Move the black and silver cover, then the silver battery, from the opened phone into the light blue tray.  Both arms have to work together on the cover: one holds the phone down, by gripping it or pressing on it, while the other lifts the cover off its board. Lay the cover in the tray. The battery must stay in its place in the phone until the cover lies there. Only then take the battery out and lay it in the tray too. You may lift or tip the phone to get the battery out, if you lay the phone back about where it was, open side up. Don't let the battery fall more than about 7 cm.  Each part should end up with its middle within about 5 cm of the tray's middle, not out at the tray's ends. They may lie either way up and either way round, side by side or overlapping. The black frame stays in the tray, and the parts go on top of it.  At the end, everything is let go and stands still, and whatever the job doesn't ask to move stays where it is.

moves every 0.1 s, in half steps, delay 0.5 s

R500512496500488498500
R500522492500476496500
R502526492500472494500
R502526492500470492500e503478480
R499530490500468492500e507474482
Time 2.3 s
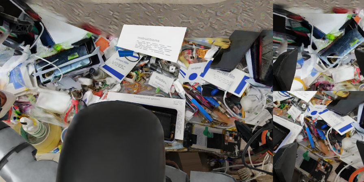C570 R563647285469558575593505535080e561642219 L426632339523585548592497461080e426608280

R497524490500470494500
R498522494502468496500
R499526490500466494500
R501526490500472492500e514476499
R501526490500470492500e516472499
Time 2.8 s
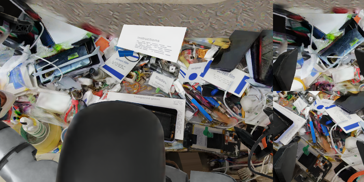C570 R563652284458560568586503550080e561640217 L426632339523585548592497461080e426608280

R497526490502466494500
R498522494504470496500
R499526490502470494500
R501526488500468492500e521480517
R503524490500470492500e523472517
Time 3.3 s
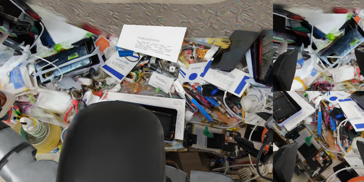C570 R563659281446562557573501568080e563637217 L426632339523585548592497461080e426608280

R499524488500470494500
R498524492502470498500
R500522492502472496500
R503526490500472494500e516488525
R503526488498474494500e515484523
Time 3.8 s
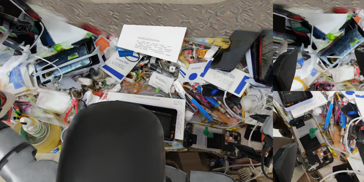C570 R563665279437565543556499583080e566635220 L426632339523585548592497461080e426608280

R499524490500474496500
R498520494502480498500
R500518496502486498500
R500518496500492498500
R500516500502494498500e509488512
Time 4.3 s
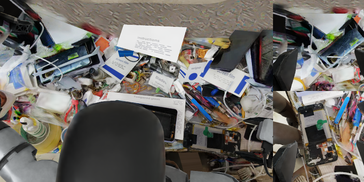C570 R563671277432567528537498593080e569633224 L426632339523585548592497461080e426608280

R500516500e509484512
R498512500
R496510502502498502500
R498506504
R500508504e507490514
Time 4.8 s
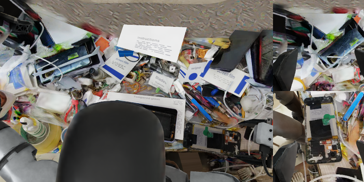C570 R563676275430568520526498597080e571633229 L426632338523585548592497461080e426608280

R500508502502498500500e509484514
R500506504
R498506504504498502500
R500506504
R500506504502498500500e505492512
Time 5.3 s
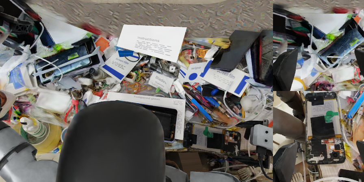C570 R562679275430569518523498597080e571632230 L426632338523585548592497461080e426608280

R500506502e507488514
R500506502502498500500
R498506504
R500506506502498500500
R500506502
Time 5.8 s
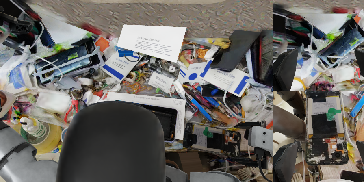C570 R562681275429569517522498598080e572631232 L426632338523585548592497461080e426608280

Re504492508
Re504488506
R502496504
R502494506
R504494508
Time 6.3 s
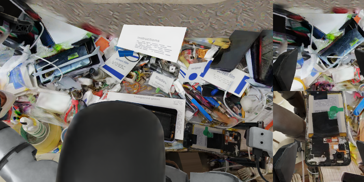C570 R562683275429569516520498598080e573631234 L426632338523585548592497461080e426608280

R504494508
R502496506
hold
hold
hold
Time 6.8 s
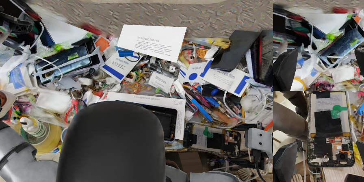C570 R561684274429569515519499598080e573630235 L426632338523585548592497461080e426608280

hold
L525508486502510498477
L552518473502518498477
L574518466506526496486
L582508465510528495500
L578506465510526495500
